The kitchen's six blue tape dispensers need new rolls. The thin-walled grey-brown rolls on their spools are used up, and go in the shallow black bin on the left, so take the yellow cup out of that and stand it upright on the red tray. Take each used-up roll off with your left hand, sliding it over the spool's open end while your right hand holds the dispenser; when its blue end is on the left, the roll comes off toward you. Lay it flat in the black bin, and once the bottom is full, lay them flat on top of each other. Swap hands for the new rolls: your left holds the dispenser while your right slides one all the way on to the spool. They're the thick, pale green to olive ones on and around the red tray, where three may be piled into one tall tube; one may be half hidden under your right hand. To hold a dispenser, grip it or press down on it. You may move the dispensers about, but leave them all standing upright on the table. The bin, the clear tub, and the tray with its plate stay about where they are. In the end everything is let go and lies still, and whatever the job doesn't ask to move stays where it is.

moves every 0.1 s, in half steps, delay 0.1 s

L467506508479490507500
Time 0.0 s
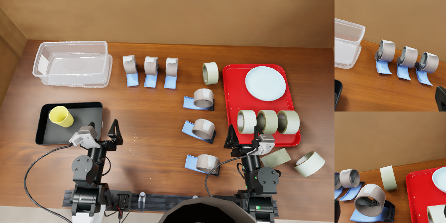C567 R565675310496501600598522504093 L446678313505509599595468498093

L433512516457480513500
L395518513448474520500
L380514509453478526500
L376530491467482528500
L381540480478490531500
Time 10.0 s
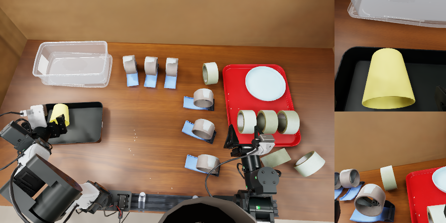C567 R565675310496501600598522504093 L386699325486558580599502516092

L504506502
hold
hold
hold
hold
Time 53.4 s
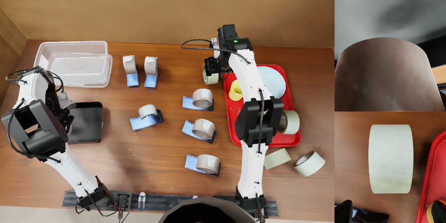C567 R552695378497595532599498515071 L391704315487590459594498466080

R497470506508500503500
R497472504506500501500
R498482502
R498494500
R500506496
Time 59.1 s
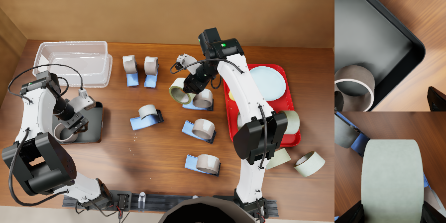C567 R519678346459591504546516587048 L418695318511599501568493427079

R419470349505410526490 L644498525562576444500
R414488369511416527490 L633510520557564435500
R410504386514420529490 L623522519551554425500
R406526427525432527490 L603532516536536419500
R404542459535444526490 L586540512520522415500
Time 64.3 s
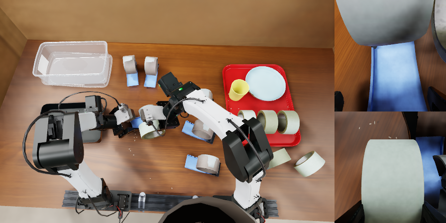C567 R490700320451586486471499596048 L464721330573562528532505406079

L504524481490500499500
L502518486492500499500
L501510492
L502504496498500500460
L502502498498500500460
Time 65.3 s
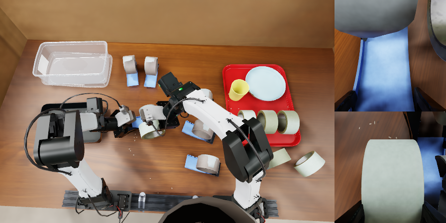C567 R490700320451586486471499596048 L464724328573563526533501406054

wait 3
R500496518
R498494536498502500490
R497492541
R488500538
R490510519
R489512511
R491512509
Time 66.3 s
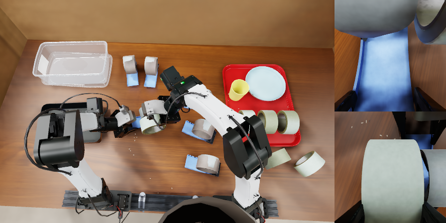C567 R491698324450586487473499596048 L464724328573563526533501406054

R491510509
R491510509
R493510507
R497504504
hold
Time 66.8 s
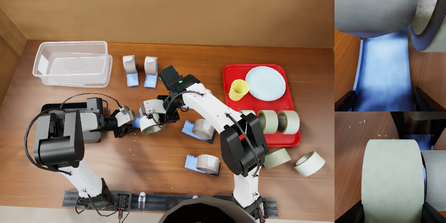C567 R490699325450586486472499596048 L464724328573563526533501406054

hold
hold
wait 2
R497502504
R495502511
R494502513
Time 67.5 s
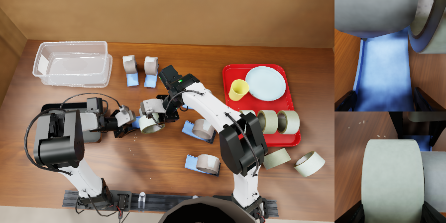C567 R489699326450586486472499596048 L464724328573563526533501406054

R496502515502500500490
R496500517504500500490
R496500519506500499490
R498500516506502499490
R498502516508502499490
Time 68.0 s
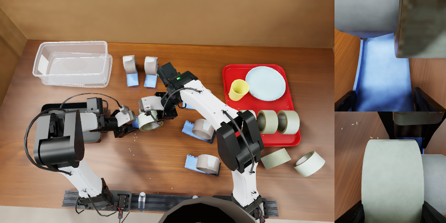C567 R488699329450585487472498596048 L464724328573563526533501406054

R498502520508502499490
R497502525510502501490
R497502527512502501490
R497502527510500499490
R497502527508500499490
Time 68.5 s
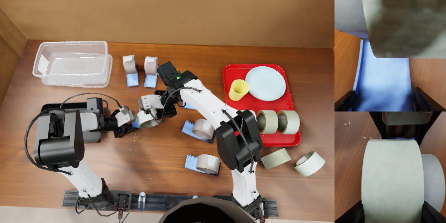C567 R487699331449585490472495596048 L464724328573563526533501406054

R497502527
R497502523
R499500522
R498502520
R497500523
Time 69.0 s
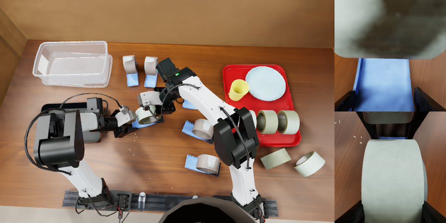C567 R486699335449585491472494596048 L464724328573563526533501406054

R497500527
R498498531506502499490
R496496535508502501490
R497496539510502501490
R500500500500500500490
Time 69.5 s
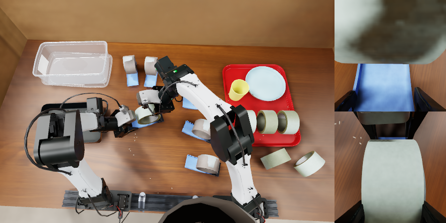C567 R485700336450585487472497596048 L464724329573563527534501406054

R500500500
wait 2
L500500498
L498498500
R500498502502500500520
R502500502500500500520
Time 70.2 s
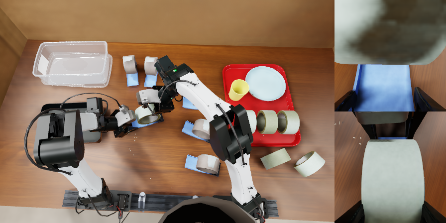C567 R485700336450585487472498596048 L464724329573563527534501406054

R500498502502500500518
R502500500
hold
R504500498 L498498504
R504500498 L498498504
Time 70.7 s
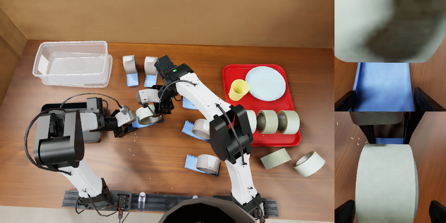C567 R485700337449585488472497596067 L464724329573563526532502405054

R504500498 L498498504
R518474502 L498498504
R533450504 L498498504
R542426513 L498498504
R539408525509500507500 L498498504
R551408518508504515500 L498498504
R560418511504508520500 L498498504
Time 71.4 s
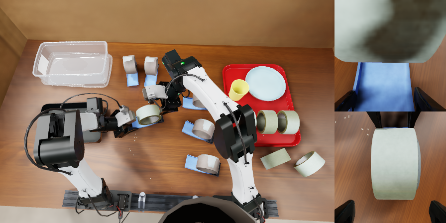C567 R493693337451586485473501596067 L464724328573563526532502405054

R582436498491520523500 L501472508500496500490
R599460486477530523500 L503446512
R593492485462544515460 L518442532504490500490
R575510489452552506460 L536442560510486499490
R549518490452550500460 L562446593511476493490
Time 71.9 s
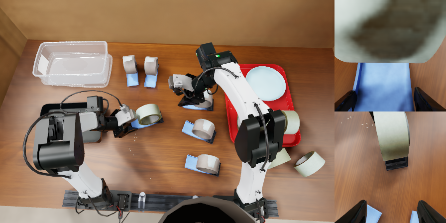C567 R513685339440579490493508599037 L465722329570567525535498406054

R535518490455546495472 L576448614509466489490
R521514491465534496486 L585450619504462483490
R511512491473524497500 L584462609496460480490
R503510492482514500500 L585468602492462481490
R501510490486508500500 L587464604496464482490
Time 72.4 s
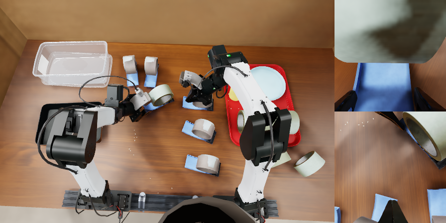C567 R520687339439579489515525596000 L479720349562567542552505415054

R501510490488506501500 L592460608502468484490
R499508490488504501500 L593458605504470485490
R499508492488504501500 L597460601504472485490
R500506496492504501500 L601460599506474487490
R500508500 L604462596506478487490
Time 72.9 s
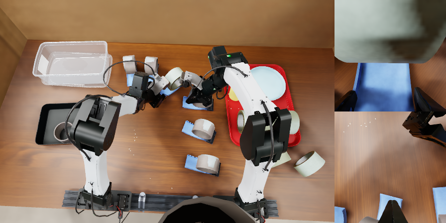C567 R520687338439578487517529594000 L496721367553568551567503426054

R500508500 L606464592506482487490
R500508498 L603464588508484487490
R500508498 L601462584508484487490
R500506500 L585468570508486487490
L569474556509488489490
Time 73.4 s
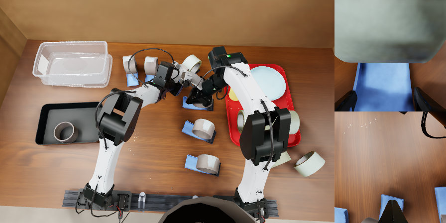C567 R520688338438578486518531593000 L516723382547567557575503434054

L541488535507494489490
L521498522507496491490
L512502513505500491490
L509504509503500494490
L509502505501502494490
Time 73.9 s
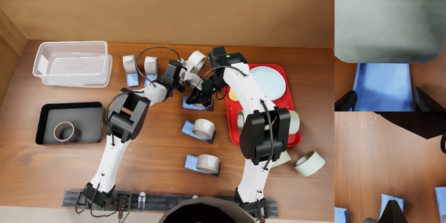C567 R520688338438578486518531593000 L521724387546565561578503438054

L509500505
L508500503
L508500503
L508500503
L508500503
L506500501502502496525
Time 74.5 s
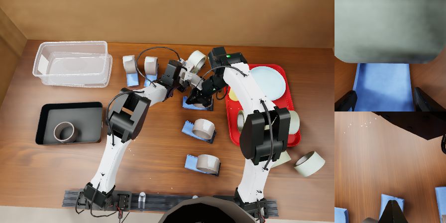C567 R520688338438578486518531593000 L521724388547564561578502438054

L504500502500502498525
L504500500500502498521
L504492502
L504492500
L506492499
L504492500
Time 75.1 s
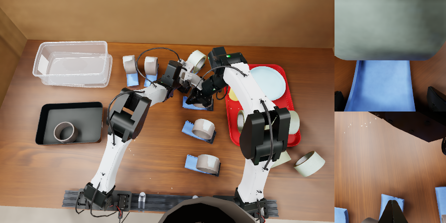C567 R520688338438578486518531593000 L522725388547564561578502438078

L502492502
L486470488
L473448473
L460428456
L454406453504498500500
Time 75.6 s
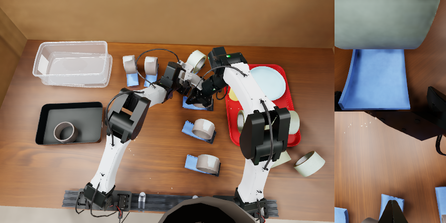C567 R520688338438578486518531593000 L521725384548565559578500437078

L439400459506490499494
L426406459506482499494
L398438460504464500500
L375464465504448500500
L359480467502436502500
